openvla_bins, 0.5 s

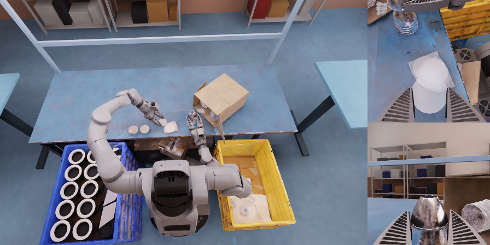R 65 -47 1433, -26 -86 43, 97 -22 12, 68. L -167 -8 1440, 50 49 71, -12 86 -50, 59. Camera 1318, 0 -50 -87

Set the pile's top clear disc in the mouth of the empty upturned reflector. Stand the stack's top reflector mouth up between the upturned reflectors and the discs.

127 129 128 128 129 127 136 128 127 128 128 127 127 118
